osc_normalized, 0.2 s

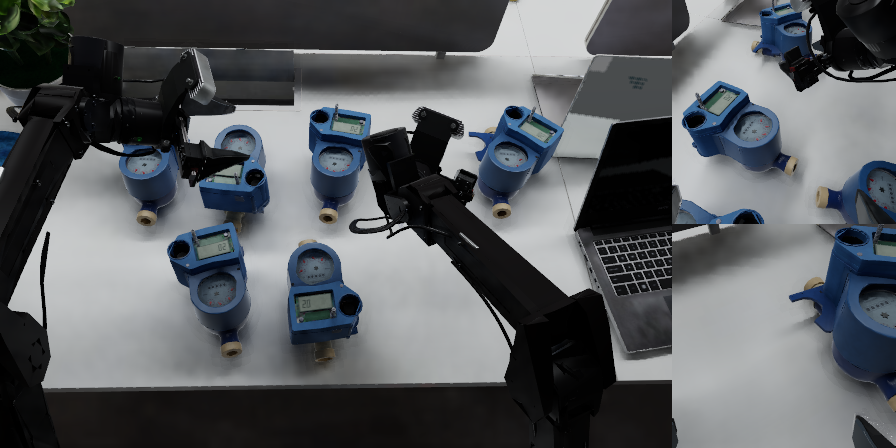R 539 -167 137, 73 -38 -56, -45 -90 2, 87. L 483 129 263, 28 -86 -42, -94 -33 5, 87. Camera -1 0 871, 50 -2 -87, 3 -100 4

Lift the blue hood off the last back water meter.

[0.030, -0.177, 0.003, -0.015, -0.024, -0.086, -1.00, 0.000, 0.000, 0.000, 0.000, 0.000, 0.000, -1.00]
